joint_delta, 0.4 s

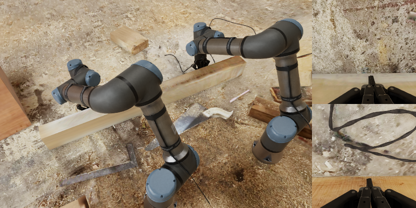R joints -76 -122 -88 -76 94 12, 601 -272 49, -27 -1 -96, 2 -100 0, 0. L joints -66 -122 -88 -75 96 21, 586 448 47, -27 -1 -96, 2 -100 0, 0. Camera -339 482 1147, 58 -27 -77, -42 -91 0

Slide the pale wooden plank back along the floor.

R504519474515499504500 L505515481505500505501
